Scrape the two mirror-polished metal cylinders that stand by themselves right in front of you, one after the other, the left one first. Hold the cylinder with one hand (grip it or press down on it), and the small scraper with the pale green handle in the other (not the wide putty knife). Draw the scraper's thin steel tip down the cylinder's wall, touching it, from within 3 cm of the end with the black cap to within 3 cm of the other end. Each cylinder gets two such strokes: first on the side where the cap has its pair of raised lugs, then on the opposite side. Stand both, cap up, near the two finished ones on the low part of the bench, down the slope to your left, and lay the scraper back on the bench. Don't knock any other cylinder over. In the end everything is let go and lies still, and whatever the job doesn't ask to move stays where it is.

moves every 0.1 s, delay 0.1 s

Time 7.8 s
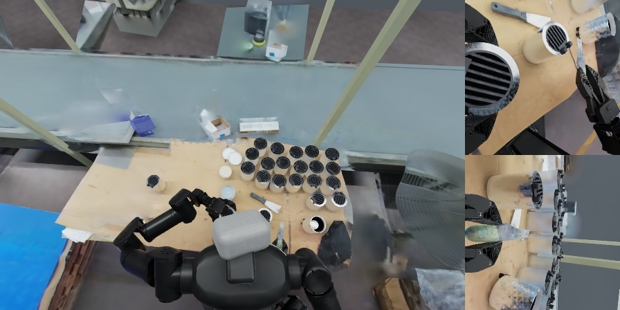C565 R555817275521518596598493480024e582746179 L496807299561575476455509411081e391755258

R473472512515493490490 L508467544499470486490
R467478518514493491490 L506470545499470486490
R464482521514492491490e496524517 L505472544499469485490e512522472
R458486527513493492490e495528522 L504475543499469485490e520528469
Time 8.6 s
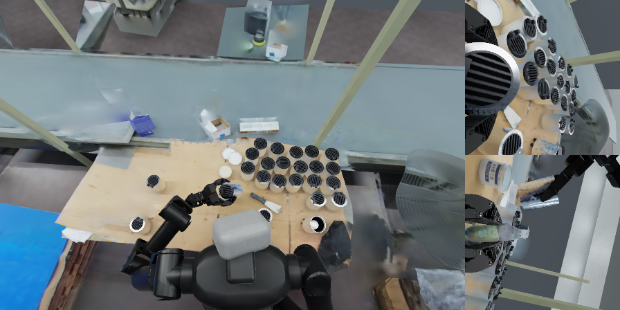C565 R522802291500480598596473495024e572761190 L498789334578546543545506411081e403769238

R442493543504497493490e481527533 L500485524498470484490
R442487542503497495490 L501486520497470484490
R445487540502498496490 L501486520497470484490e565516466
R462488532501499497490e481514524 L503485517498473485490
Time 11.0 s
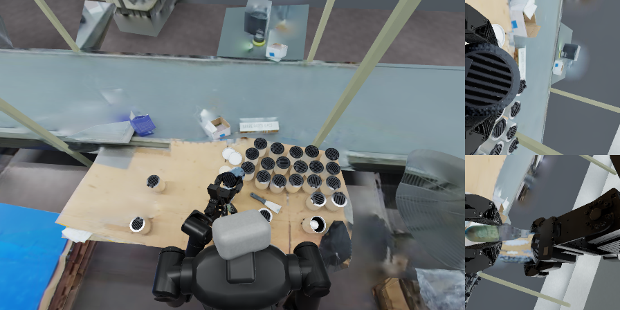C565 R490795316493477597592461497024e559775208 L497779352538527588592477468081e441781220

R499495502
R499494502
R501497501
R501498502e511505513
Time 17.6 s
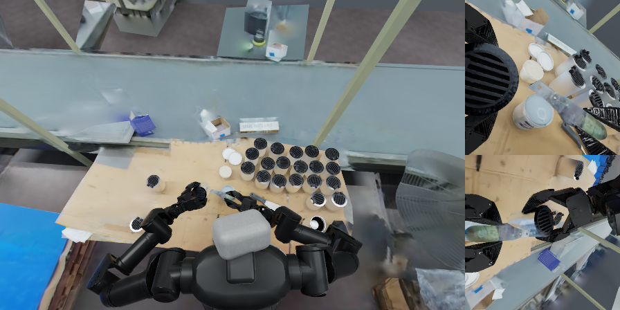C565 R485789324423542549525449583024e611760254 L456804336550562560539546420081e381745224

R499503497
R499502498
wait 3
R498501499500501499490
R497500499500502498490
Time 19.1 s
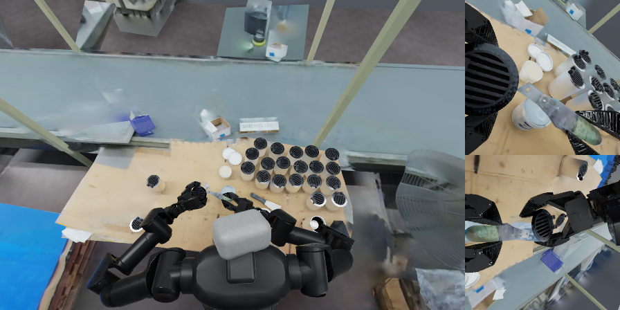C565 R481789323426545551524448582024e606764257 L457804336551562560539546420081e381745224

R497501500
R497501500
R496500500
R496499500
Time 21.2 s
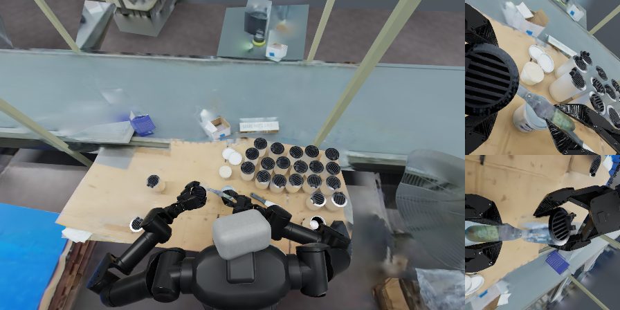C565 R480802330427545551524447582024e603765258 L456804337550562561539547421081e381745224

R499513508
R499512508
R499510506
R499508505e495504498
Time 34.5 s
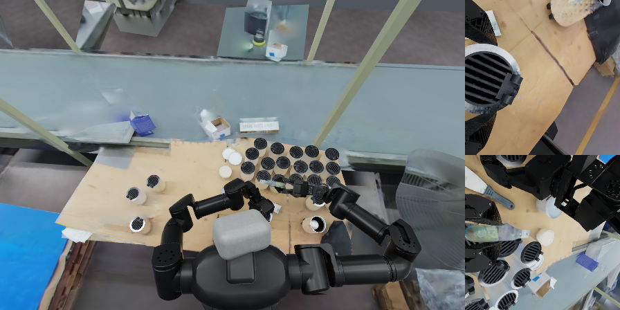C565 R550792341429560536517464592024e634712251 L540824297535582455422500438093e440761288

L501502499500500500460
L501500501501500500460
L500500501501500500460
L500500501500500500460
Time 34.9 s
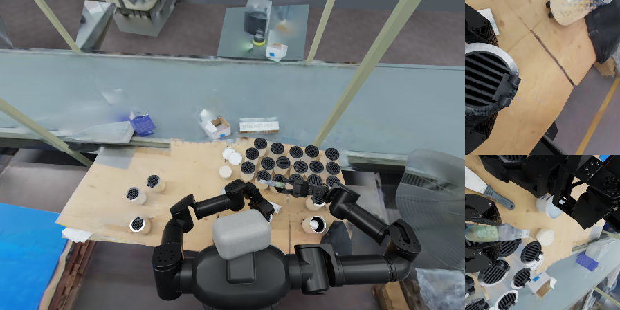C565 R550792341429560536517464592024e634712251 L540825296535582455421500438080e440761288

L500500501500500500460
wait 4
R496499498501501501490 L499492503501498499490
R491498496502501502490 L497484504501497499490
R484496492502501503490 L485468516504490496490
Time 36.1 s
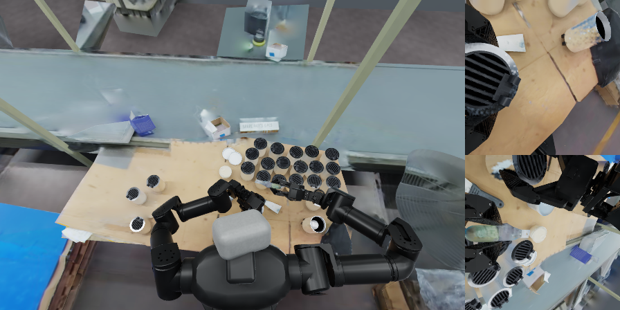C565 R544790338428555543523461589024e634709251 L528810307549583475440512421080e421759283

R485495492503503503490 L455465533511477493490
R480495487503503505490 L454468534512475494490
R476494484504503505490 L453470535512474494490
R465491475504503507490 L457481536512474494490
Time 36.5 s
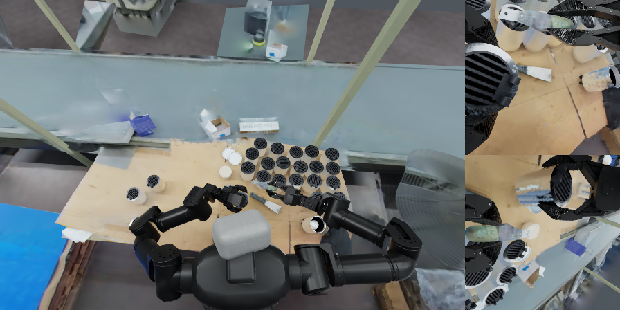C565 R538788335428549550530458585024e634708251 L509798320559580507472529409080e403758271

R456489470504503508490 L461489538512473494490
R454490471503502508490 L469496533510475494490
R457491477503501507490 L474497530509478495490
R471493487502500504490 L482495521506486496490
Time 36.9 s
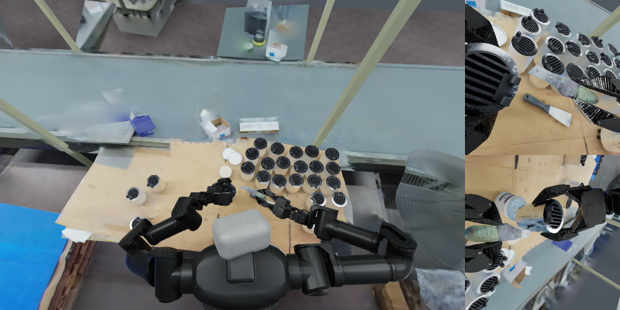C565 R523784325427539555538456581024e634714249 L494794334556572541508544411080e396759258

R482495494 L489492513504491497490
R493497500 L495493507503496498490e504506493
R495496500 L500495503
R498498500 L502497501
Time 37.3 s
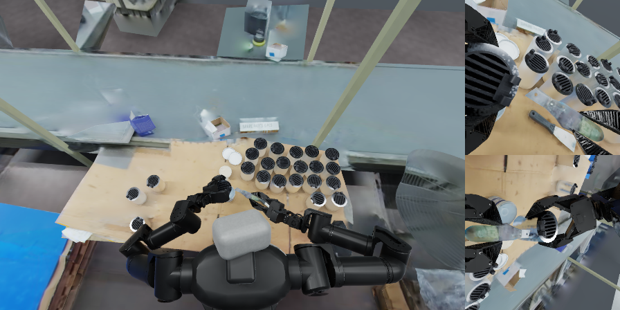C565 R517784322426537556539456581024e633721247 L489793339552569550519548414080e397762253

R498498500 L500496502
R499498500 L500496502
R499498500 L500496502
R499498500 L500496501
R499498500 L500497502
R499498500 L500498501
R499498500 L500498501
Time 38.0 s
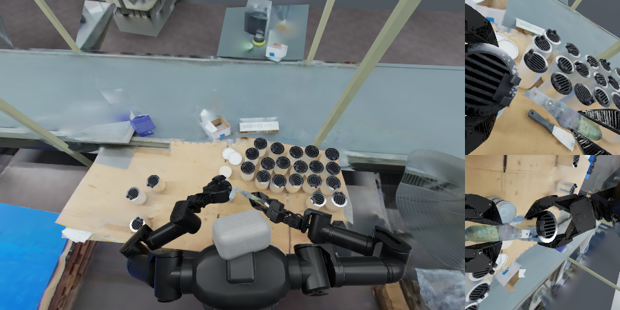C565 R517783322426537556539456581024e633721247 L489793339553568550519548414080e397762253

L500498501
L500497502
L500497502
L500498502
L500498501
L500498501
L500497501
L500497502
L500497502
L500497502
L500497502
L500497502
L500498501
hold
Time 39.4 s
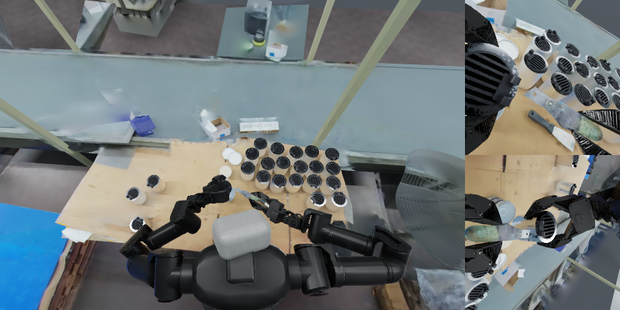C565 R517783322426537556539456581024e633721247 L489793339553568551519548415080e397762253

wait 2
R498501500
R496501500
R495500500
R494500499
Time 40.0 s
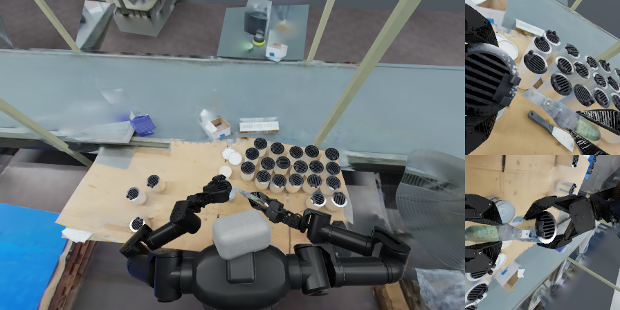C565 R516783322426537556539456581024e633722247 L489793339553568551519549415080e397762253

R495501499
R496501499
R496501500
R497500500
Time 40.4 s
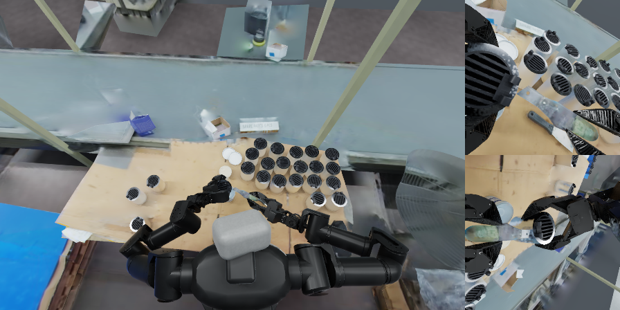C565 R514783322426537556539456581024e633725247 L489792339553568551519549415080e397762253

R496500500
R495501500
R496501499
R497500499
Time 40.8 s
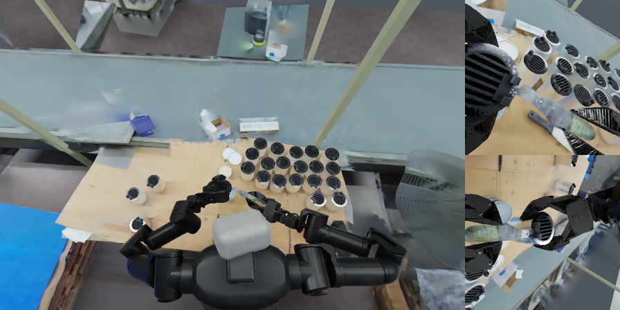C565 R513783323426537556539456581024e632727246 L489792339553568551519549415080e397762252

R496500500
R494499500
R500500500 L501501499
R500500500 L502501498
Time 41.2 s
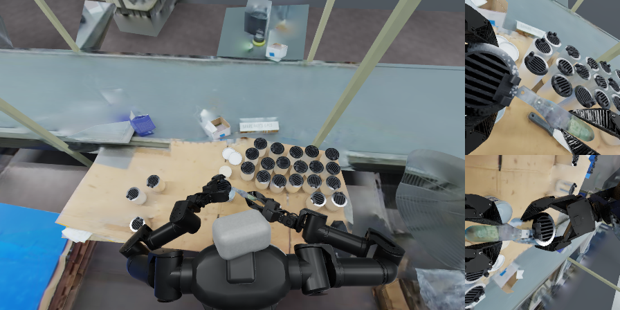C565 R512783323426537556539456581024e631729246 L489792340552568552520549415080e397762252

L502501498
L502501498
L502501498
R499502501 L502501498
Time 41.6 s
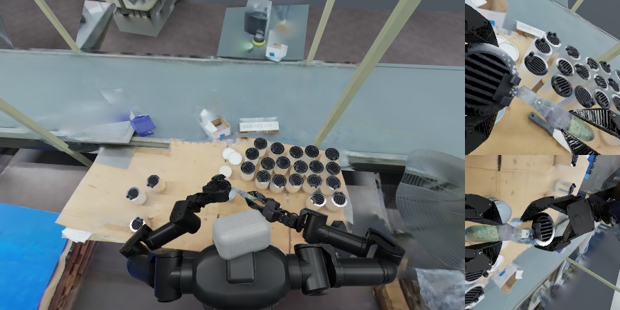C565 R512783323426537556539456581024e631729246 L489792340552568552520549415080e397762252

R499503501 L502501498
R499506503 L502501498
R499509505 L502501498
R499512507 L502501498
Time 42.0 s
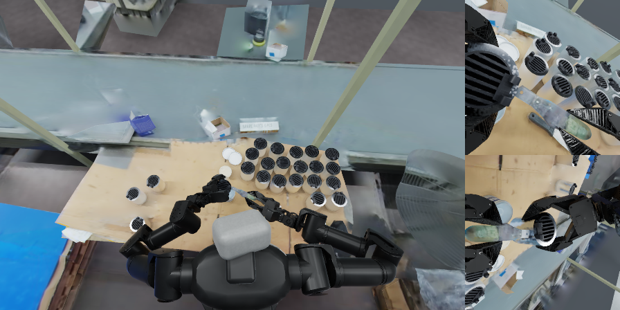C565 R512785324426537556539456581024e631731246 L489792340552568552520549415080e397762252

R499513508 L502501498
R498513508 L502500499
R498513508
R498514508 L502500499
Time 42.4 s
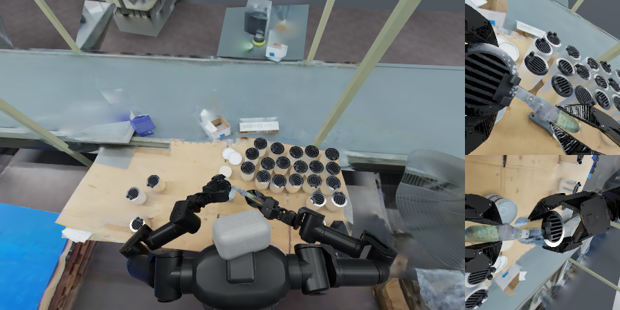C565 R512791327426537556539456581024e628737245 L489792340552568552520549415080e397762253

R498514508 L502500498
R498514508 L502500498
R498513508
R498513508
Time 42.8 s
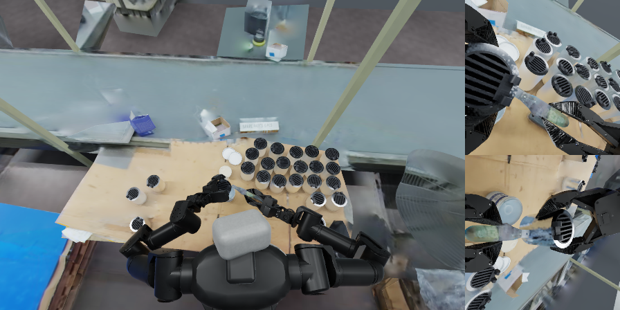C565 R511797331426537556539456581024e625743245 L489792340552568552520549415080e397762253

R498512508
R498510506
R498507505
R498504502
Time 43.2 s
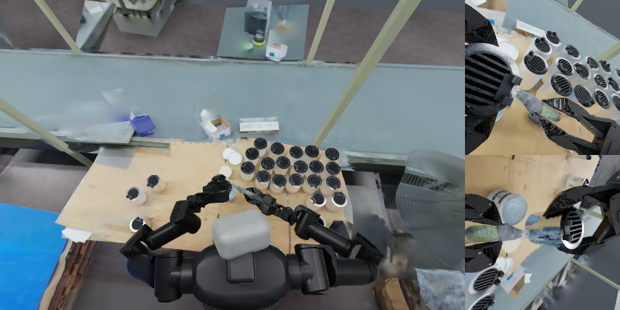C565 R511801334426537556539456581024e623747245 L489792339553568551520549415080e397762253

hold
R498499499
R498499499
R498499499
R498499499
R498499499
R499499499
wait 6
R502500498500501500490 L497501502499496498490
R506501497 L494501503499492496490
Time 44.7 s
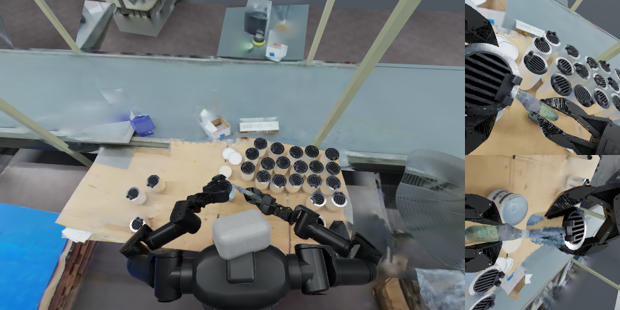C565 R511802334426537556539456581024e622748245 L489792339553568552520549415080e398763251

R500509489502505503490 L485501509499482489490
R495517484504510505490 L476500516499473484490
R477527475502513508490 L470502519498469482490
R465527474503514509490 L472500518499469482490
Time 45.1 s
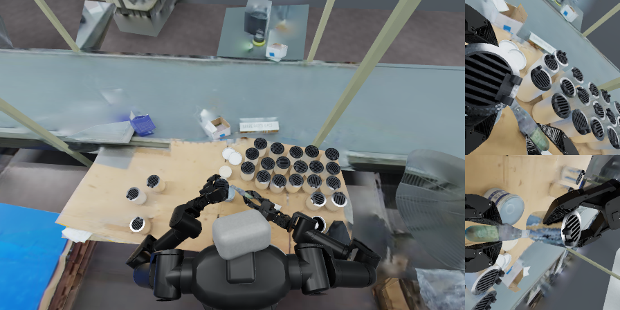C565 R509803330429528565550454574024e619752240 L484792343548560565550542424080e406770240

R453523473503515510490 L473501515498470482490
R450522473503516511490 L475502511498470481490
R445516472503517512490e428539464 L476505507497470482490
R442513471502517511490e420532465 L477509502496470482490
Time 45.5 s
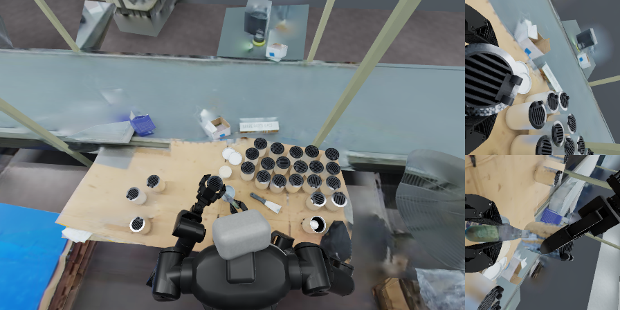C565 R491809320442512581572460557024e599769228 L474792348531549581585524453080e427779224

R441503470501518511490 L478512499495470482490
R442496469502519510490 L478515495494470482490e538496479
R455492477501515508490 L481515495494474484490e508498491
R468492486500510505490 L476514497495476487490
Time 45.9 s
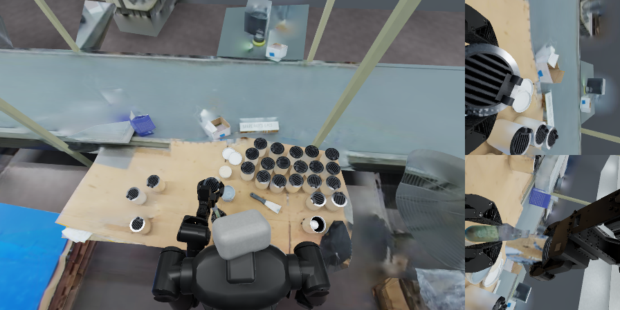C565 R469807309465500594590472534024e570778217 L467796348509549587600497491080e449780215

R488496497500506501490 L480510500497483492490
R494499500e498504512 L488508500497490496490e496501501
R501504501e506504512 L495503501499496498490e495501503
L496501502
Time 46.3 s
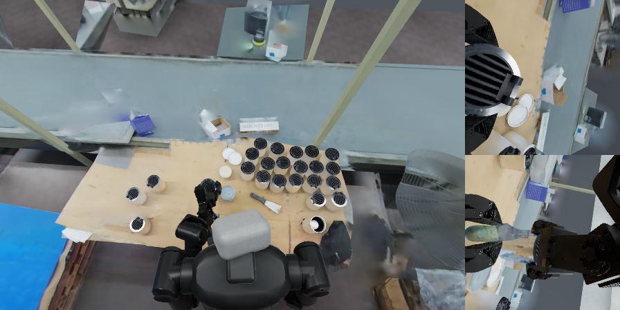C565 R464804307472499596593475527024e560778217 L462798347497552586598485512080e448779214

R500503500 L497502501
R500504500 L497503500
R501504500 L498502500
R501504499 L498502500
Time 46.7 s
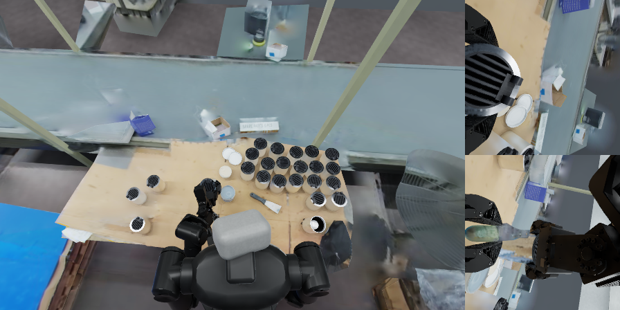C565 R464804307472499596593475527024e561779218 L462798347497551586598485513080e448779214

R500503499 L498502500
R500503499 L498502500
R500503499 L498502500
R501503500 L498502500
R501503500 L498501500
R500503500
R500502500
R501502500
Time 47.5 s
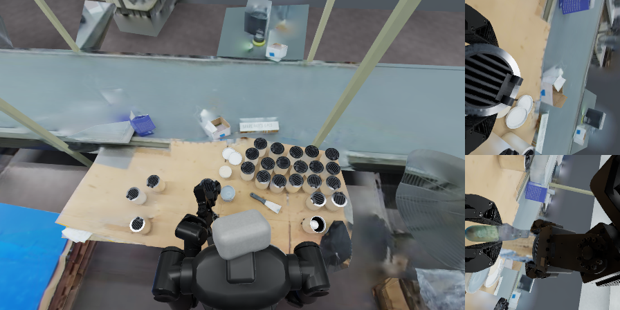C565 R464804307472499596593475527024e561779218 L461799347496551586598486513080e447779214

hold
hold
R500502500
R500502500
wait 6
R500499501
R501497502
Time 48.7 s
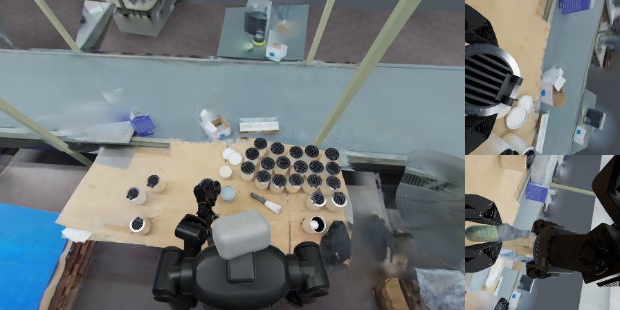C565 R464805307472500596593474527024e561779218 L461799347496551586598486513081e447779214

R501495503499500501490
R501495503e505502508
R501496503498501500490e506503510
R499495501
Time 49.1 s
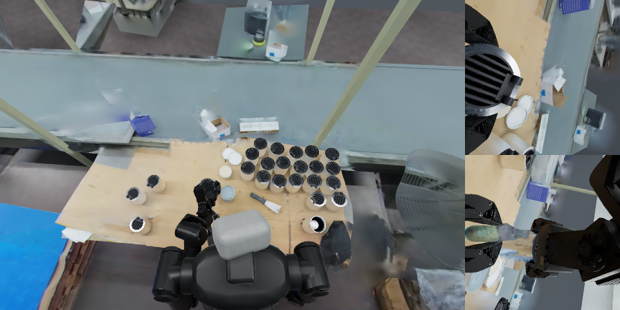C565 R464804308472501596593475527024e561779219 L461799347496551586598486513081e447779214

R499494502
R501497503
R502498503e505502511
R502498503e506503513
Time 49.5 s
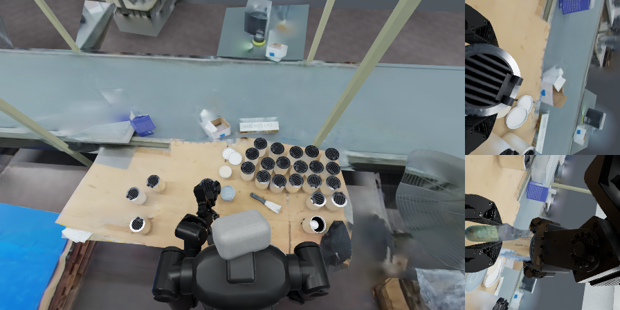C565 R464803309472502596593475527024e562780221 L461799347496551586598486513081e447779214

R501496504
R500497502
R500500500
hold
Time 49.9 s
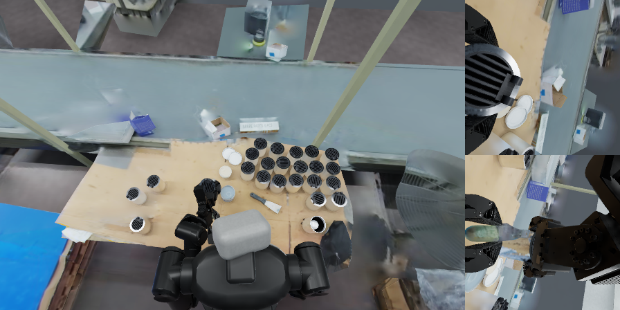C565 R464802310472502596593475528024e564780224 L461799347497551586598486513081e447779214

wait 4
R500499501
R500498502
R501500503
R501502503
R502506505e503502513
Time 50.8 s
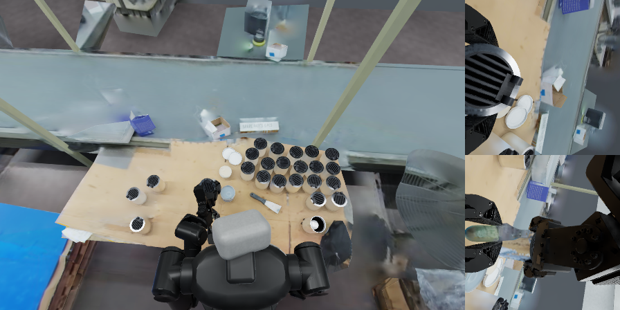C565 R464802310472502596593475528024e564780225 L461799347497551586598486513081e447779214

R502510507e503503515
R502511508
R504513508
R504515509
